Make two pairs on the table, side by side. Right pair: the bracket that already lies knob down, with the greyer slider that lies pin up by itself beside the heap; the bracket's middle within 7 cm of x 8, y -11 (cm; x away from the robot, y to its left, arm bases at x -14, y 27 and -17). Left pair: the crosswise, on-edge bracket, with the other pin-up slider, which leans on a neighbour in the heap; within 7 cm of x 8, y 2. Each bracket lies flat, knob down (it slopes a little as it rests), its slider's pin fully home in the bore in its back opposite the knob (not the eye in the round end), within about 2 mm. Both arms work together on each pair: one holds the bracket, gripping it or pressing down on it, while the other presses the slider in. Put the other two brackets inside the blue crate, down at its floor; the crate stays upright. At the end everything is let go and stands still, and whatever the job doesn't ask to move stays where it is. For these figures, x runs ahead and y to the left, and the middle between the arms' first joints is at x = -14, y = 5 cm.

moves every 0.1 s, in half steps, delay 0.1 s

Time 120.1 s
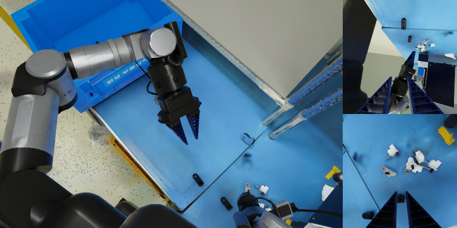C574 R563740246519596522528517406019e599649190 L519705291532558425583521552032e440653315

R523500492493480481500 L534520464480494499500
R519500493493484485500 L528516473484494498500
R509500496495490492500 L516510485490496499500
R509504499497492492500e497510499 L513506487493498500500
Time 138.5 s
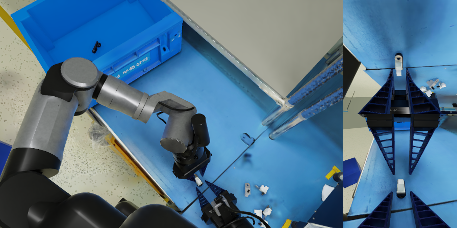C574 R530749263448542574582502557036e582671165 L527742269523591465581501558028e449657313

R525468477487526491500 L490484495512498466500
R525480484486532490500 L488484493512496466500
R522490483483534492494 L491484494510496467500e421524484
R525496484478532492494 L491484497510498467500
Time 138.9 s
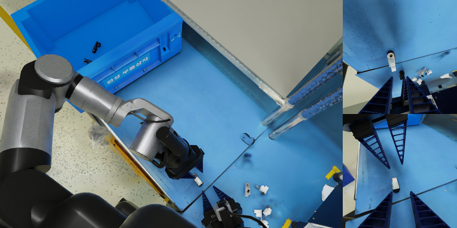C574 R535743259466551579592500539035e582666156 L526738270546585476576475560028e435656313

R527498487477530494495 L491482501510496467500
R527498487477528494500 L488482500510496467500
R532498491474524493500 L489480502510496467500
R536498493471524495500 L489482505510496467500
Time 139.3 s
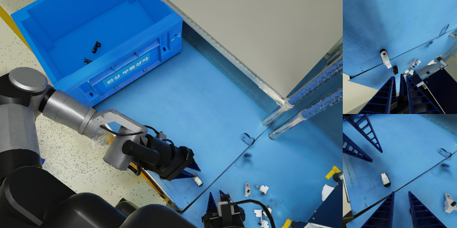C574 R540742257486565575598501518029e582666156 L524734271567573485566452558028e418662307

R547496498471522495500 L488482508510496467500
R552496500471520495500 L486482511508496468500
R563494502471520495495 L486482516507496467500
R562492500472522497495 L484482520509496466500
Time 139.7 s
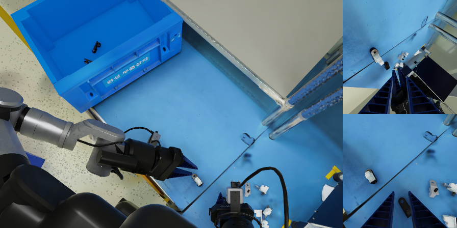C574 R549742256498581559600501502028e586666166 L522730273584554491550432554028e404666296

R567490500470522498500e519494552 L481480522509496466500
R567490497468520499500 L481480526507496467500
R570500502471518500500 L481480529507496467500
R570512505471514500500 L481480529507498467500
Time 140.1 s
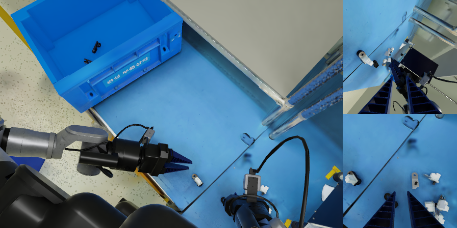C574 R560740256503592539599502487025e591665176 L519724277595531494529418550028e395671282

R549512502482508498500 L482482528507498467500
R524504501495504496500 L484482527509498466500
R507504493 L485482524509498466500
R507504493 L486486523508498468500
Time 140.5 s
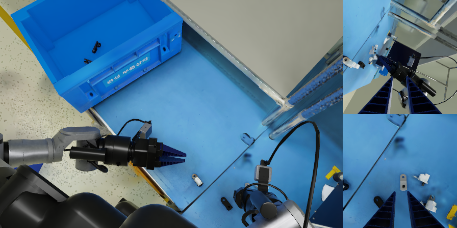C574 R566741257505595531599501483025e592664182 L516720282600508496509411546028e394676274

R506504491 L494494516504498481500e520518501
R509504492 L497494514505500482500e523516506
R508504490 L494488509506502480500
R508504490 L496492512505500482500
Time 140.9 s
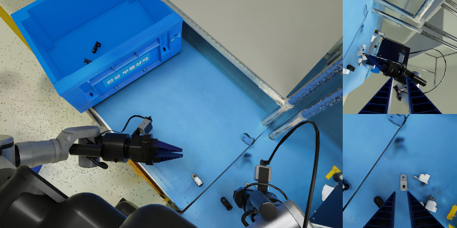C574 R566741257505595531599500483025e592664182 L513717285599489496492409541028e399681273

R508504490 L499494510504500488500
R509504492 L500494507504500488500
R509504492 L499492506505500485500
R506504494 L498492508505500485500
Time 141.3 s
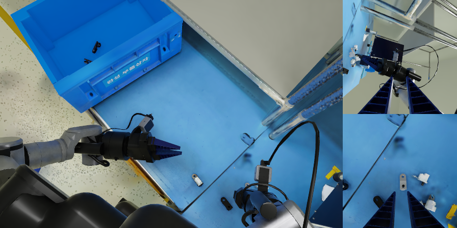C574 R566741257505595531599500483025e592664182 L512715286598478495482410539028e403684272

R506504494 L498492508505500485500
R506504494 L500494507504500488500
R506504494 L502498503501500494500
R506504494
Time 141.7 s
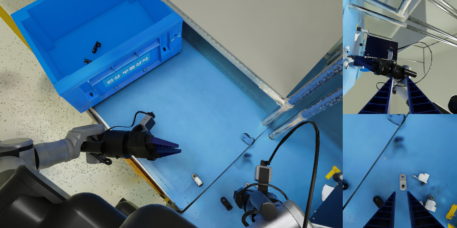C574 R567741257505595530599500483025e592664182 L511714288595469494473411536028e409688272

R504502495
hold
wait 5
R503514501
R504526500
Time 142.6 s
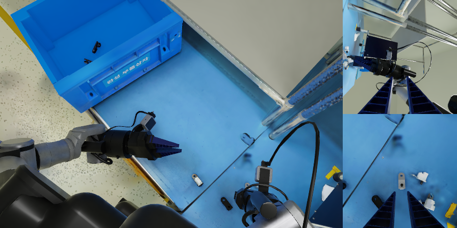C574 R567742256506595530598499482025e592664182 L512714288595468494472411536028e409688272

R501528502
R500524507
R500518507
R499514506
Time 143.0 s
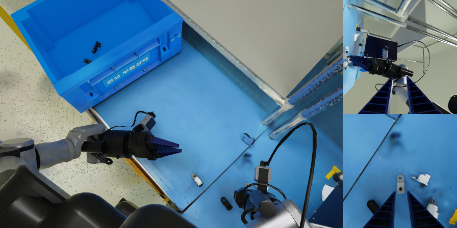C574 R568747257506595530598499482025e591666182 L512713288595468494472411536028e409688272

R499510506
R498508504
R499504503501500502476
R498502501501500502476
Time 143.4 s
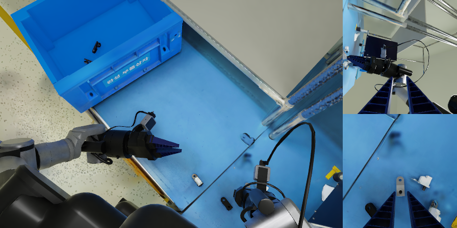C574 R568749257506595530598499482018e590667183 L512713288595468494472411536028e409688272

R501500502500500500490
hold
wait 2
R498482504
R495464503
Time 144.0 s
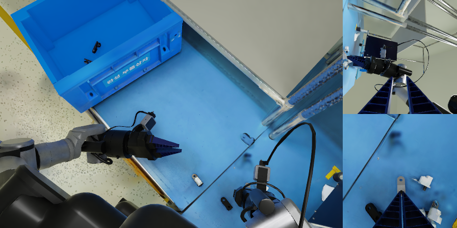C574 R568749257506595529598500482005e590667183 L512713288595468494472411536028e409688272

R475438521
R458426532
R468450528
R490484511
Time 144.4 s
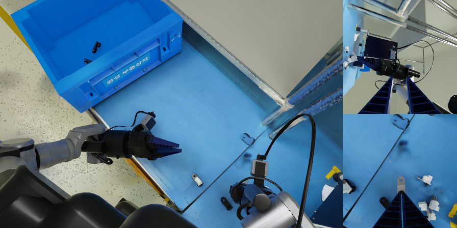C574 R563738260506596529598500482005e591666188 L512713288595468494472411536028e409688272

hold
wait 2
R481486515505504516497
R464472528507510529497
R466468532508514531497
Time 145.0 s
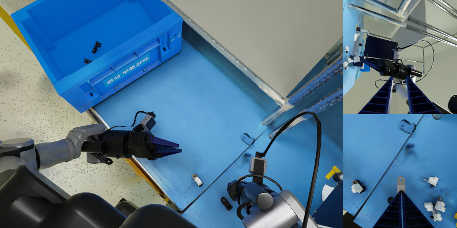C574 R559735263498595531598508480005e592665188 L512713288595468494472411536028e409688272

R461470532509514532497
R462472529509514532497
R463474531509514532497
R464476528507514533497
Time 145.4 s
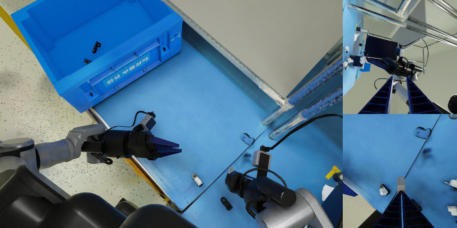C574 R550729269479590538590532472005e591666187 L512713288595468494472411536028e409688272

R464478526507512533497
R464480526507512533497
R464482526507514533497
R462478527507514533497e476532485
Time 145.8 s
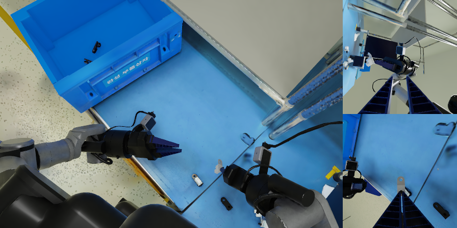C574 R542724275461580545576555467005e589669184 L512713288595468494472411536028e409688272

R462478527507514533497
R461474528507514533497
R461474528507514533497
R464474528508514531497
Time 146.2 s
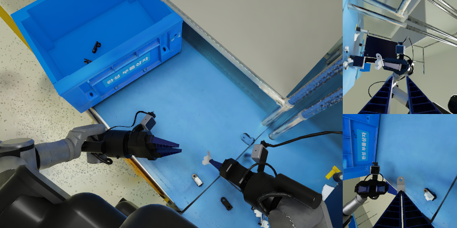C574 R534719279449568552559572464005e585674182 L512713288595468494472411536028e409688272

R469480522505512526497
R474482519504508521497
R488490510502504511497
R480484517504508517497
